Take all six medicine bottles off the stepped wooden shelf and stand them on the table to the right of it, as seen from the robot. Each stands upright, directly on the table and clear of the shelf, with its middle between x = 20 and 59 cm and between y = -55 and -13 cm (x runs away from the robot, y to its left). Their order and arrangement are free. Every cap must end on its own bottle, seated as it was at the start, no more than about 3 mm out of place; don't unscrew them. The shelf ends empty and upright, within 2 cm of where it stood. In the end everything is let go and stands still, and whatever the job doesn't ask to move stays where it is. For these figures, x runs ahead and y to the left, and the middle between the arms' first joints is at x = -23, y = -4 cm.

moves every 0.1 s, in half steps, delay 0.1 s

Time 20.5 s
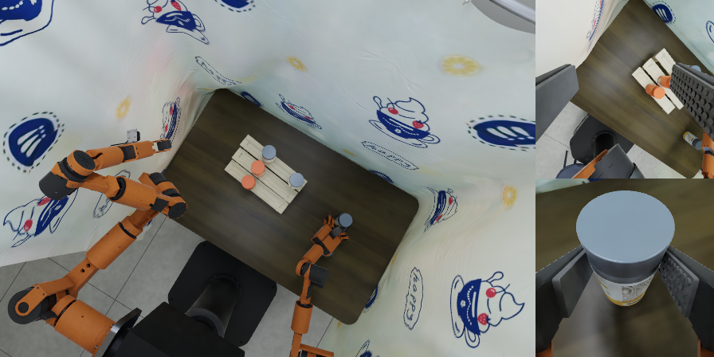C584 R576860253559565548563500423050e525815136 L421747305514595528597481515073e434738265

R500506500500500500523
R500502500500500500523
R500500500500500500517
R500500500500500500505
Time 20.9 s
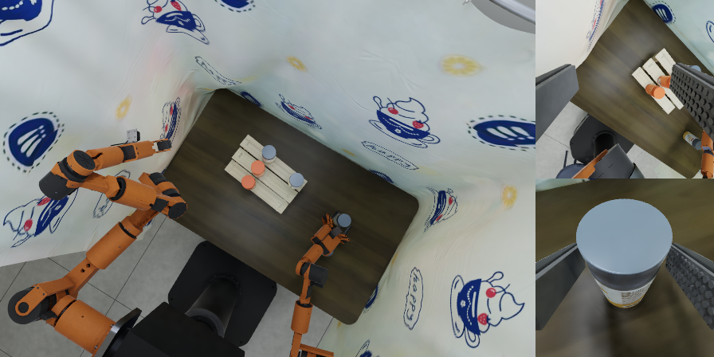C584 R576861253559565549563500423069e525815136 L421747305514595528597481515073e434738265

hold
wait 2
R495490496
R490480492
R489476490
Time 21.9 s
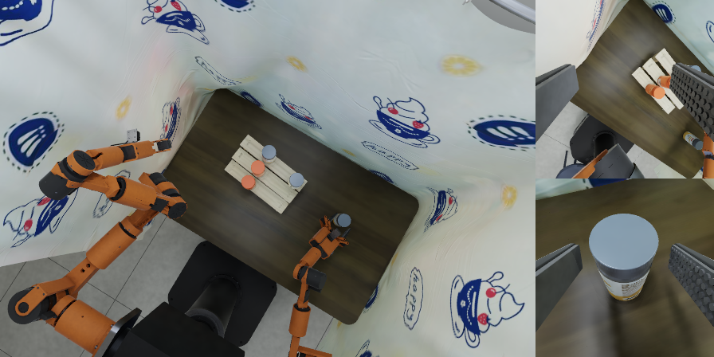C584 R574855251559565549564500423071e523816134 L421747305514595528597481515073e434738265

R488476491
R488476491
R490480492
R495490496
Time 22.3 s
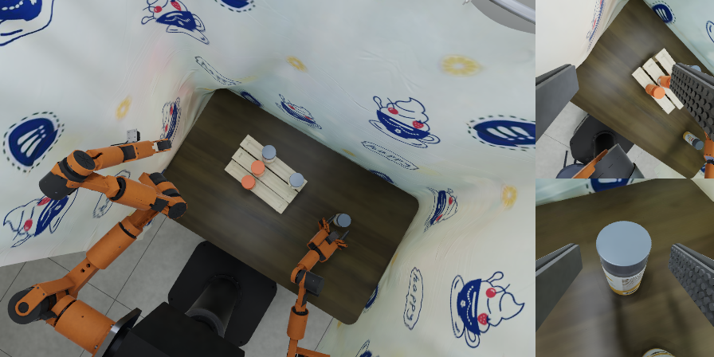C584 R571850249559565549564500423071e522816133 L421747305514595528597481515073e434738265

hold
hold
hold
R478488513500496500500e491498508
R419460551498480501500e473492533
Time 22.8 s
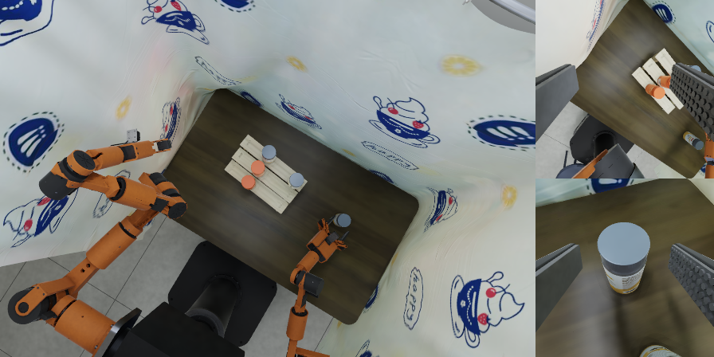C584 R570849249559565549564500423071e521816135 L421747305514595528597481515073e434738265

R351424589499462503500e453482558
R307390606502452503500e439474574
R298376595501450502500e435468574
R322384573503456501500e443468564
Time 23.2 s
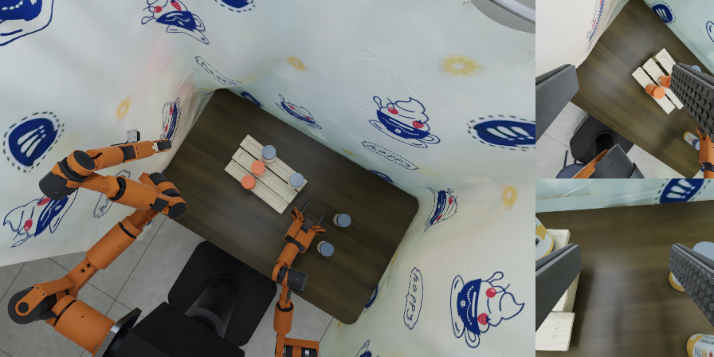C584 R539832266542566562583500444071e512812144 L421747305514595528597481515073e434738265

R383422542504470500500e464478538
R454468516502488499500e487492513
R492494502
hold
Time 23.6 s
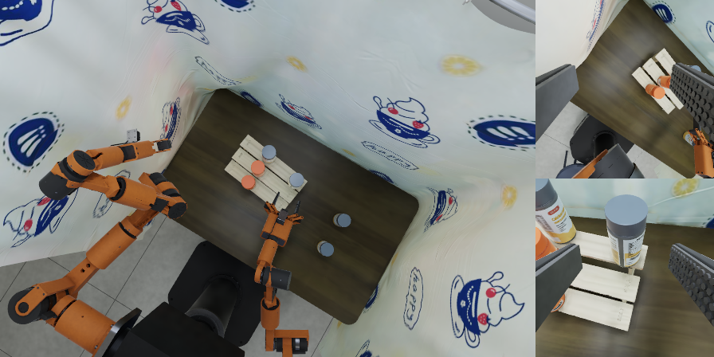C584 R518818274530565570592500460071e505808152 L421747305514595528597481515073e434738265

hold
hold
R503508510
R509514518
R511516522e543500514
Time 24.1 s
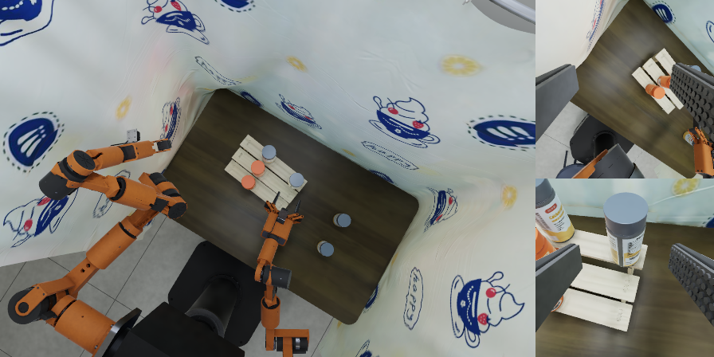C584 R519819275531565570592500460071e506808153 L421747305514595528597481515073e434738265

R509514523e552498518
R513514522
R511514522
R511514522
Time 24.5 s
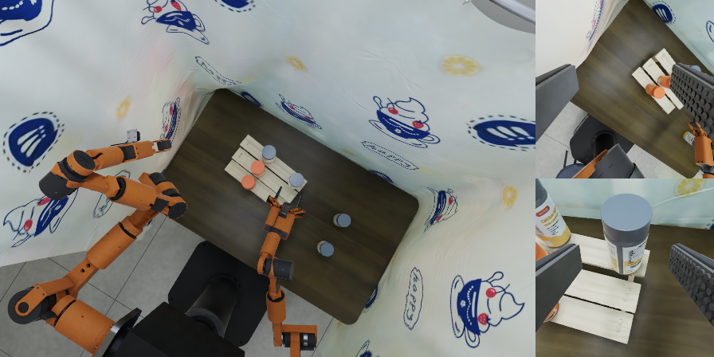C584 R521823279531565570592500460071e512807156 L421747305514595528597481515073e434738265

R510514520e536496513
R510514520e541494515
R512514521
R511516522
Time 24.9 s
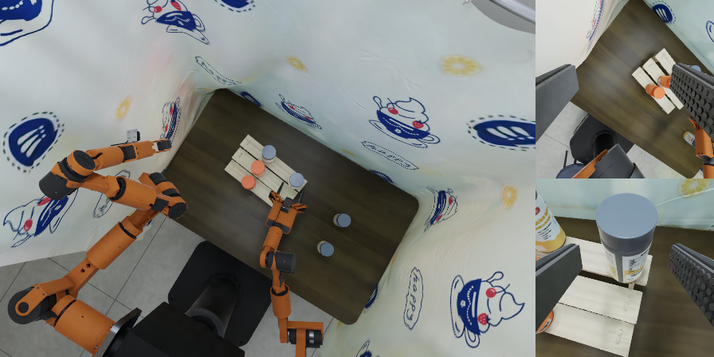C584 R523826284531565570592500460071e518806159 L421747305514595528597481515073e434738265

R509514523
R511514522e529492513
R511514522e533492516
R513514522
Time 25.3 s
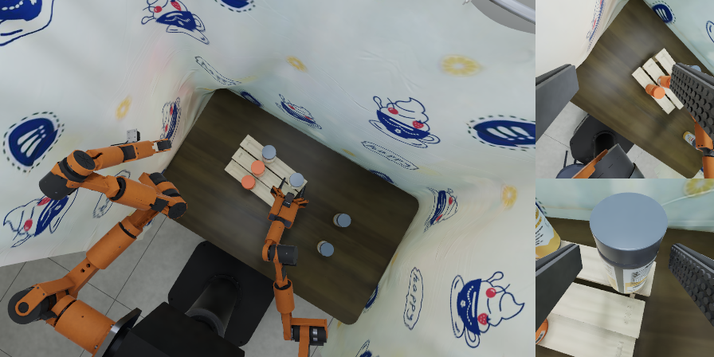C584 R525830289531565570592500460071e521804162 L421747305514595528597481515073e434738265

R510514520
R505510513500500500493
R502504508501500502493
R500502504501500502468e516496504
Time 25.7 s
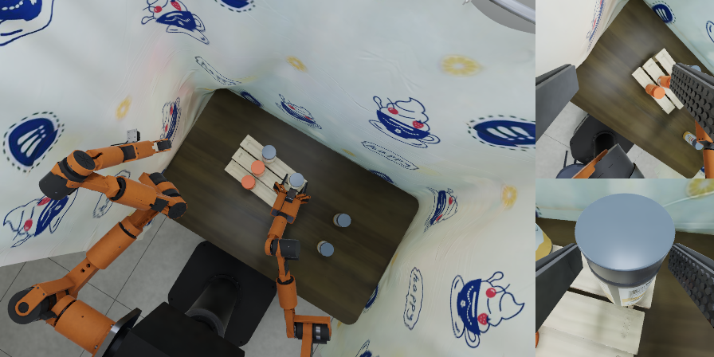C584 R526832291531565570592500460068e523803164 L421747305514595528597481515073e434738265

R500500500500500500473e516498504
R502500499499500498483
R500500500500500500489
R500500500500500500489
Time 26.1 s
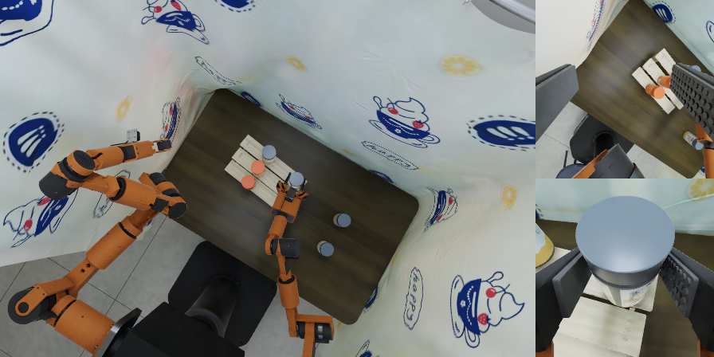C584 R526831292530564570592500460050e525803164 L421747305514595528597481515073e434738265

R500500500500500500489
R498488497
R495478496
R494474494
R496472493
R496472493e515492510
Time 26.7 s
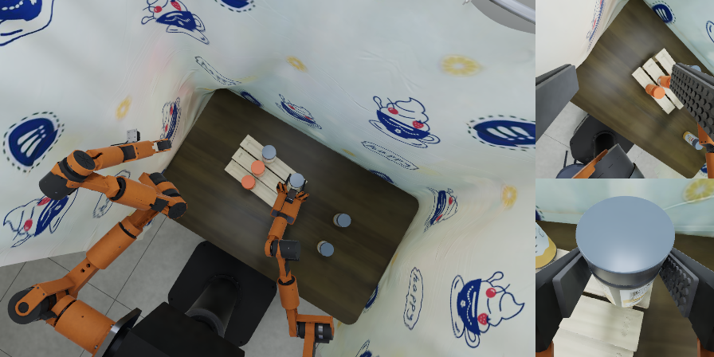C584 R526828291531565570592500460050e525802165 L421747305514595528597481515073e434738265

R494474494e519490512
R495472496
R497472495
R494472494
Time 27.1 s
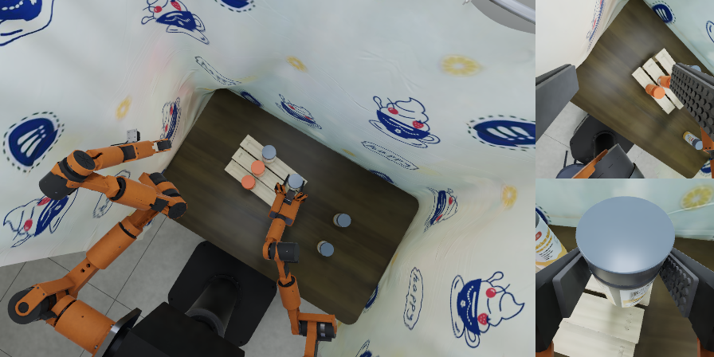C584 R525822289530565570592500460050e527801167 L421747305514595528597481515073e434738265

R494474494
R496474493e516490511
R494472494e520488514
R499482498
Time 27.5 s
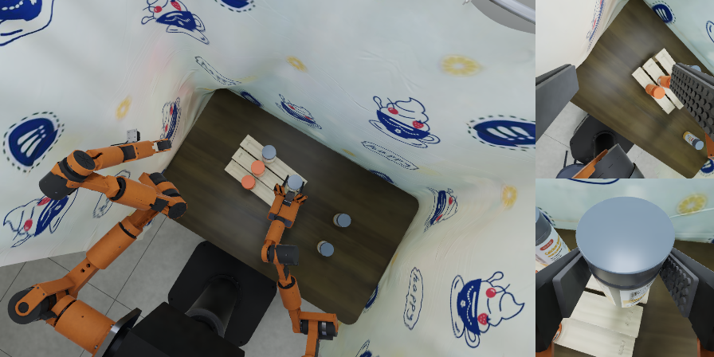C584 R523816288530565570592500460050e528800169 L421747305514595528597481515073e434738265

R500496500
hold
hold
R522508506500506500490e503502498
R576532515501518502490e508504493
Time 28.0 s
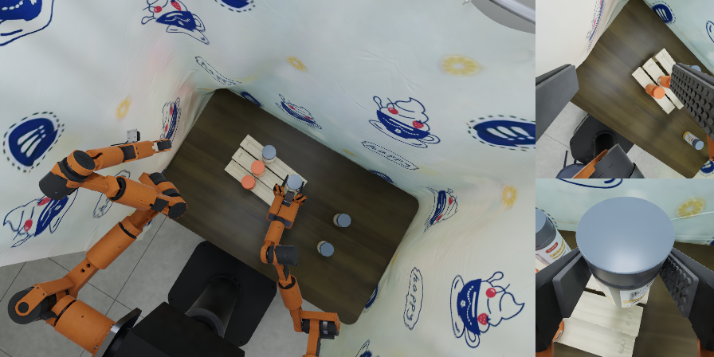C584 R524815288531565570591500460050e529799169 L421747305514595528597481515073e434738265

R645564521504530502490e515508486
R697594510503540501490e519510482
R720618490500544500490e521508481
R713630466499540498490e522508482
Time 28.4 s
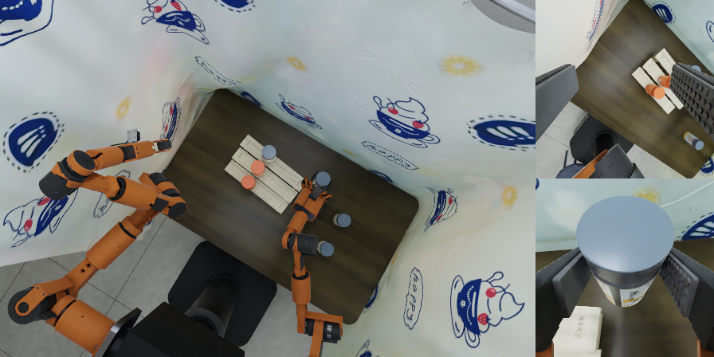C584 R562834291548564560577503436050e533800167 L421747305514595528597481515073e434738265

R685628450496532498490e521508481
R639608448495522499490e517506485
R580566462497514499490e510504489
R532526483e504502495
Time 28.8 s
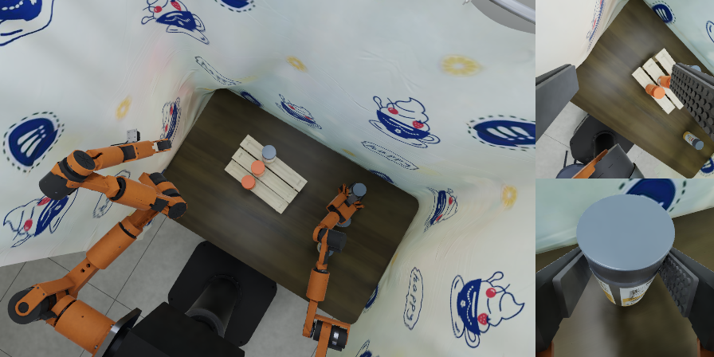C584 R591855282559565549564500423050e536801164 L421747305514595528597481515073e434738265

R505504497
hold
hold
hold
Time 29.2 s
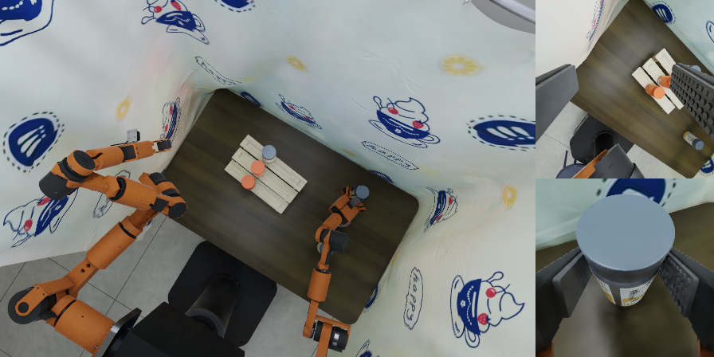C584 R593856280559565548563500422050e537802163 L421747305514595528597481515073e434738265

hold
R500512500500498500508
R500524500
R501526502
R500520500
R500512500
